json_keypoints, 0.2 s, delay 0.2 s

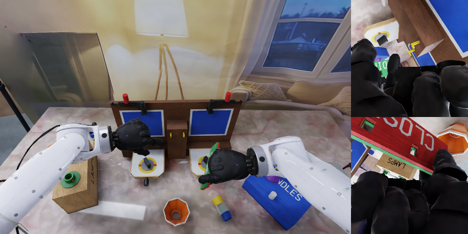R 362 -98 178, -24 35 -91, -26 -92 -29, 7, tips -7 -140 174, -8 -161 176, -18 -134 104, -4 -136 98, 14 -135 95. L 462 78 203, -15 -51 -85, 59 -74 34, 25, tips 11 135 194, 11 171 182, 1 131 108, 14 131 99, 30 132 94. Camera 84 -9 723, 71 2 -70, 3 -100 0
{"right": {"points": [390.6, -139.9, 287.0, 365.6, -85.7, 182.0, 358.6, -110.8, 174.3], "thumb": [-7.0, -140.2, 174.5], "index": [-7.6, -160.9, 176.3], "middle": [-17.9, -134.0, 104.1], "ring": [-4.0, -136.0, 97.9], "little": [13.6, -134.6, 95.1]}, "left": {"points": [479.5, 139.1, 304.9, 475.0, 61.8, 210.5, 448.6, 95.0, 195.4], "thumb": [10.7, 135.2, 194.2], "index": [10.9, 171.5, 182.2], "middle": [0.8, 130.6, 108.2], "ring": [13.9, 130.9, 98.7], "little": [30.2, 131.5, 93.9]}}

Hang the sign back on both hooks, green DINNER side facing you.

{"right": {"points": [374.9, -102.1, 278.6, 356.1, -72.4, 163.4, 355.9, -92.1, 160.1], "thumb": [-7.4, -140.3, 174.5], "index": [-7.9, -161.3, 176.6]}, "left": {"points": [479.5, 139.4, 304.3, 475.9, 61.2, 210.3, 447.8, 96.4, 194.2], "thumb": [11.2, 135.4, 194.1], "index": [11.2, 171.1, 182.0]}}
